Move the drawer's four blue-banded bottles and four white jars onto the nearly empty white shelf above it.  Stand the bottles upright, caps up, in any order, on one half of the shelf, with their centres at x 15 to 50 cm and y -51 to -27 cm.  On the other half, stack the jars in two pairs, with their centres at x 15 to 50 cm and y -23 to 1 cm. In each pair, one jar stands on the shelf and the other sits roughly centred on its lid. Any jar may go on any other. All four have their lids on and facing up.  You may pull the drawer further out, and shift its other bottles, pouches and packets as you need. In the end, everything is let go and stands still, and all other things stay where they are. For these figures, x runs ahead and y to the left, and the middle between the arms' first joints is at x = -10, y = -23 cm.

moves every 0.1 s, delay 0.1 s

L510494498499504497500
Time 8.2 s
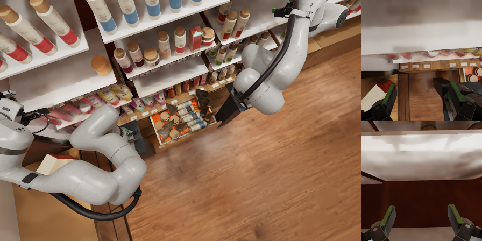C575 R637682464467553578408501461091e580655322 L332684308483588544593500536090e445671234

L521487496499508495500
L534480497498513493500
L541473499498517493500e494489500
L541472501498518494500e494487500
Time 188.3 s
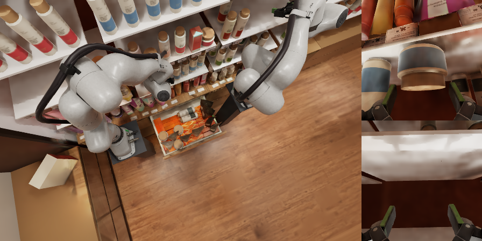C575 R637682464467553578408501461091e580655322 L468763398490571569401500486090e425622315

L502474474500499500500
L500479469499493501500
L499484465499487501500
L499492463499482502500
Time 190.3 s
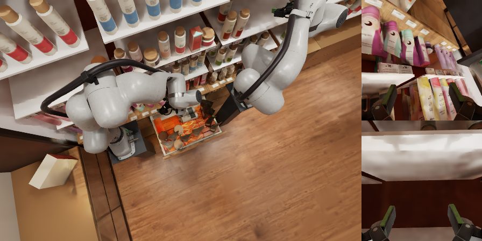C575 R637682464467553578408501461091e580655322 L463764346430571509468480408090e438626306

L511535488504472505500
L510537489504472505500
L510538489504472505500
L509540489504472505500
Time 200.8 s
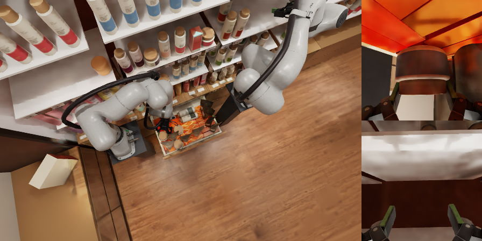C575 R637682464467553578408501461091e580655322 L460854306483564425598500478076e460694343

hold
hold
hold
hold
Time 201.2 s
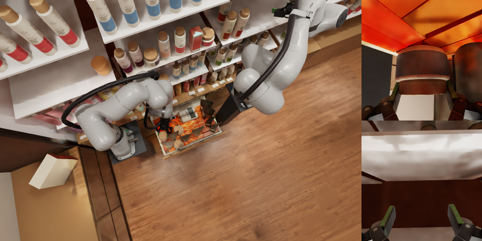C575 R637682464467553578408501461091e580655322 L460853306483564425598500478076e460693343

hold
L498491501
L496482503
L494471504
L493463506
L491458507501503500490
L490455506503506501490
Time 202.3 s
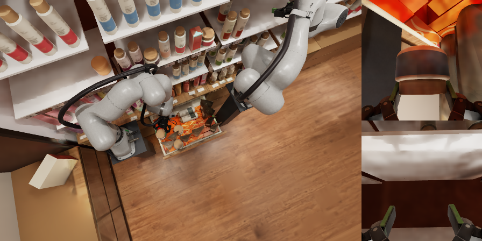C575 R637682464467553578408501461091e580655322 L456834307474566429594501467076e459674339

L496454527505529500490
L498454532503528499490
L500455533502528499490
L502457533501528499490
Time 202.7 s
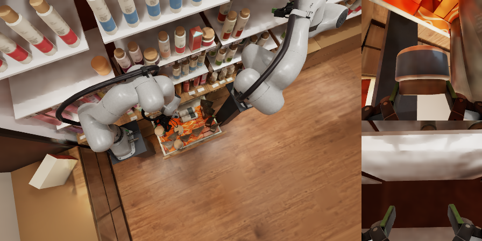C575 R637682464467553578408501461091e580655322 L455821313455568442581503441076e460661329

L503458532501528499490
L505459531500528499490
L506460531500529498490
L507459532499530498490
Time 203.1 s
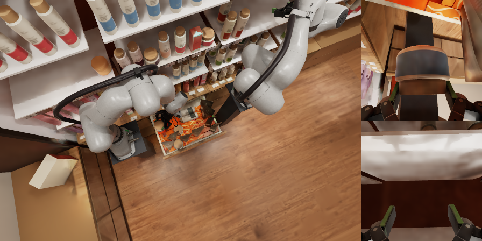C575 R637682464467553578408501461091e580655322 L455808321441568457562503421076e458652323

L508459533499530498490
L509459533499530498490
L510459533499530499490
L510459533499530499490
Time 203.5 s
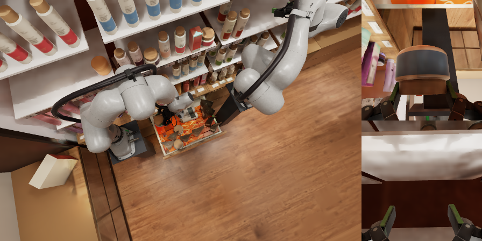C575 R637682464467553578408501461091e580655322 L456796329431568475536502407076e454644317

L511460533499530499490
L512460533499529499490
L512460534499529499490
L513459534499529500490
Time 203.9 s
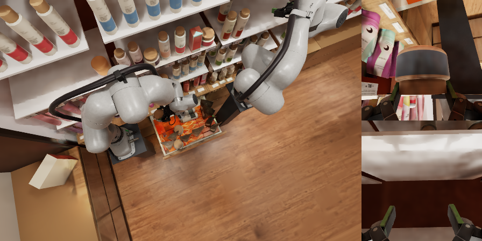C575 R637682464467553578408501461091e580655322 L457785338427568495508502400076e450637312

L513459534499530500490
L514458534500530500490
L515458533500530500490
L515458533500530501490
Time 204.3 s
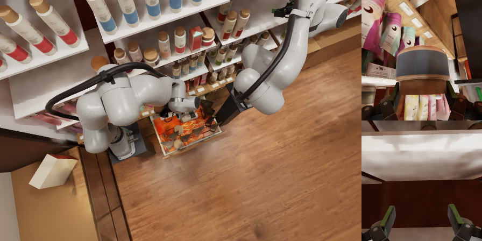C575 R637682464467553578408501461091e580655322 L459774347428567517480503402076e444631309

L516457533500530501490
L516457534500530501490
L516457534500530501490
L517457534500529501490
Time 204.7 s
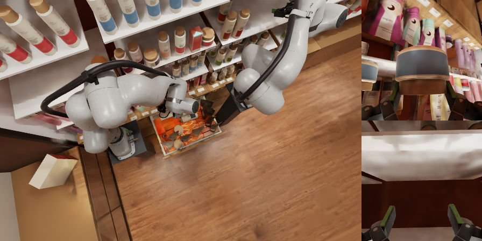C575 R637682464467553578408501461091e580655322 L461763356434565538452503412076e435625306

L518458534500529501490
L519458534500530501490
L520460535500530501490
L520461535500530501490
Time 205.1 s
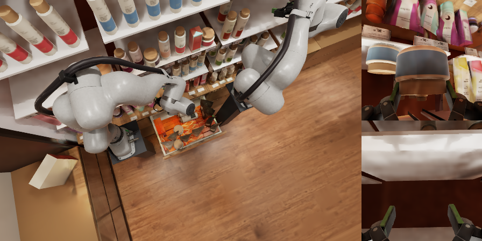C575 R637682464467553578408501461091e580655322 L463752366446563556430503429076e425619304

L520464537500530501490
L520467540499530501490
L517477544498529500490
L514485545498526500490
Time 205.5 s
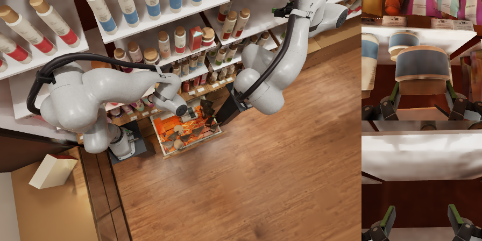C575 R637682464467553578408501461091e580655322 L466744376463561570412502452076e415616303

L511491539498520500490
L509493534498515501490
L511493530498512501490
L512492528499510501490
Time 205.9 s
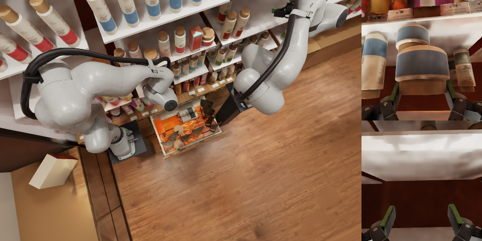C575 R637682464467553578408501461091e580655322 L466744385477563574405501469076e409615304

L512491527499508500490
L512490524500507500490
L512492522500505501490
L512493522501504501490
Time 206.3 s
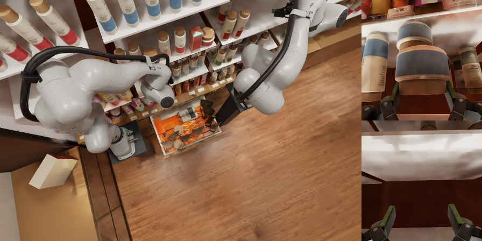C575 R637682464467553578408501461091e580655322 L466745389481564574403501474076e408615305

L512494522501504501490
L512495524501504500490
L512497524501504500490
L512497522501503501490
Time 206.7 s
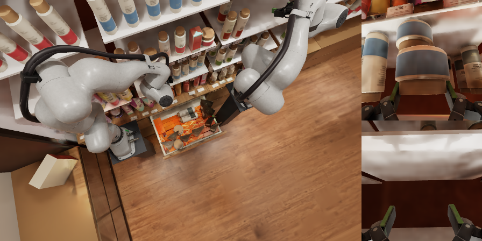C575 R637682464467553578408501461091e580655322 L465745390482565574403501476076e408615306

L513496520
L514496518
L514496518
L514496518
L514496518
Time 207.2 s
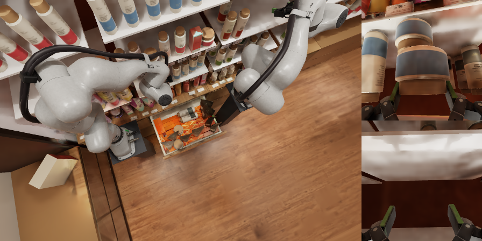C575 R637682464467553578408501461091e580655322 L465745391483565574403501476076e408615306

L514496517
L513496515
L510498511
L506499505
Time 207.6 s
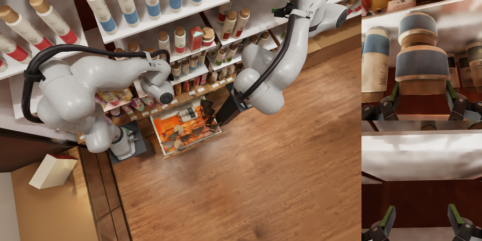C575 R637682464467553578408501461091e580655322 L467744395483564575402500478076e410615307

L502500501
hold
L499498497
L499498497
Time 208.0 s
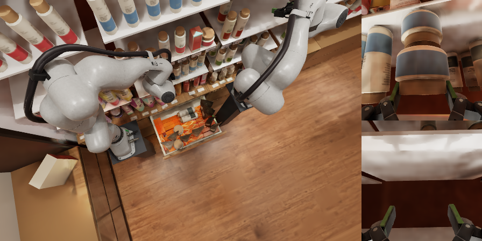C575 R637682464467553578408501461091e580655322 L469744396483564575402499479076e412616308

L499498497
L499498497
L499498497
L499498497
L499498497
L499498497
L497500502
L496503506
L496503506
L495506509
L495507510
L495509511
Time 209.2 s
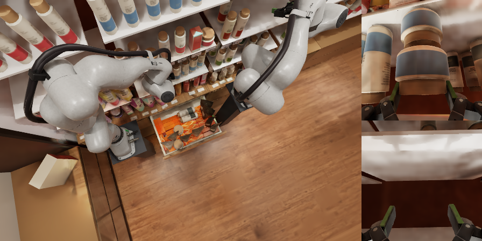C575 R637682464467553578408501461091e580655322 L468744397484564575402500479076e412616308

L495510511
L496512510
L497515509
L498516508
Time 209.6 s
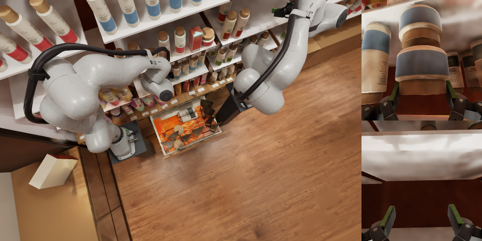C575 R637682464467553578408501461091e580655322 L467745399484564575402500479076e412616308

L499515507
L500513507
L500510507
L501508508
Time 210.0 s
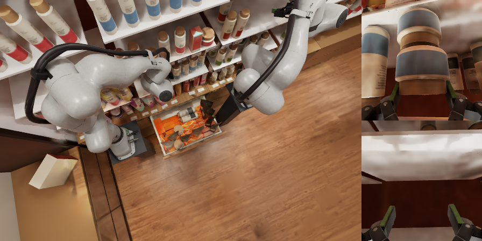C575 R637682464467553578408501461091e580655322 L467746399484564575402500479076e413616309

L501508508
L501508508
L501507507500499500514
L502506506500499500514
L502504504500499500514
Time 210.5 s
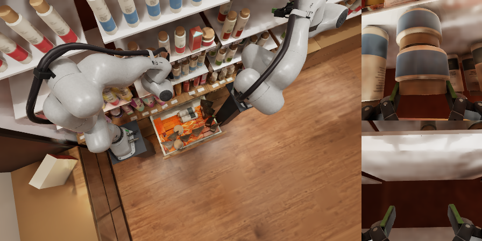C575 R637682464467553578408501461091e580655322 L466748400484564575402500479078e414617310

L502501502500500500511
L500502498
L498502496
L498502496
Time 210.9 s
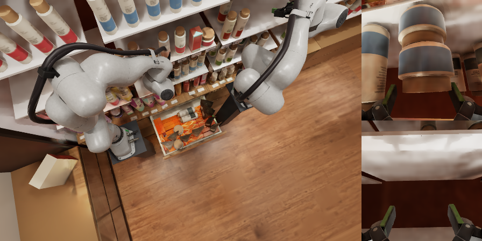C575 R637682464467553578408501461091e580655322 L467748402483564575402500478090e416617311

L498502496
L498502496
L498502496
L497501497
L498500498
L499500499
L499499499
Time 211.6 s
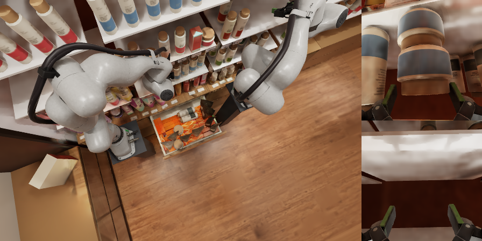C575 R637682464467553578408501461091e580655322 L467749401483564575402500479090e416617310

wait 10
L501493494
L502488488
L503483482
L503479477
L502477474
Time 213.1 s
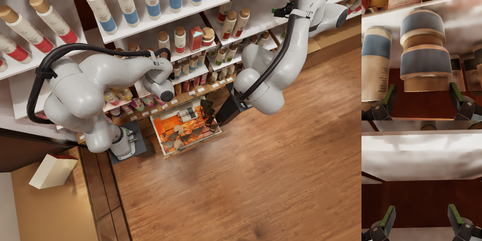C575 R637682464467553578408501461091e580655322 L468747399484564575402501479090e414617309

L502477473
L502482470498495502500
L503488468497492502500
L505501465495485503500
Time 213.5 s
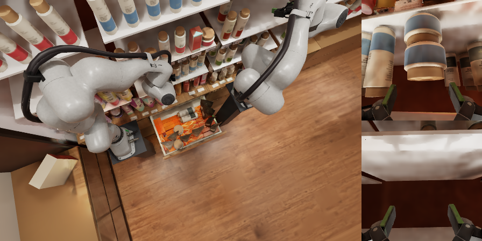C575 R637682464467553578408501461091e580655322 L470742392483564575403502476090e409615306

L507513463494480504500
L510522465493477505500
L515529469493475505500
L518536474493474506500
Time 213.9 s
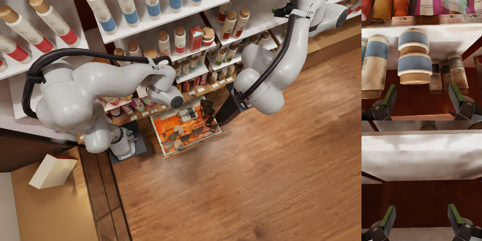C575 R637682464467553578408501461091e580655322 L469743380468568566410500457090e412615304

L519541476494473506500
L520544477495473505500
L521545476496472504500
L521545475496472504500
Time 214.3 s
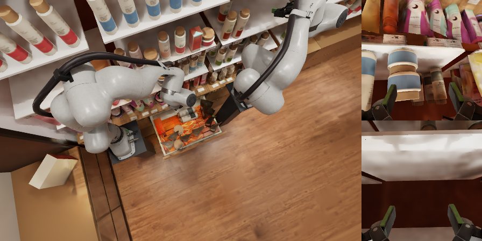C575 R637682464467553578408501461091e580655322 L471752371451571550425493435090e426620306

L521544474497471504500
L521545473497471504500
L521546473498471503500
L520548473498471503500
